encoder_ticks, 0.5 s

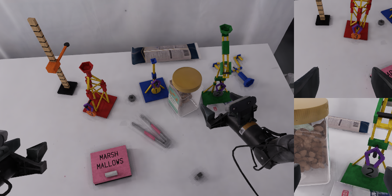R joints 7 107 -27 -22 -60 8, 403 -211 97, 90 34 -28, 35 -94 -2, 103. L joints 30 44 -29 -49 49 62, 233 294 213, 78 -15 -61, -19 -98 0, 60. Camera 3 5 707, 58 1 -82, -4 -100 -4
2122,3269,1738,1797,1363,2133,103,2385,2546,1713,1488,2608,2755,60

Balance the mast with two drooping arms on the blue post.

1826,3391,1521,1451,1400,2315,103,2385,2546,1713,1488,2608,2755,61
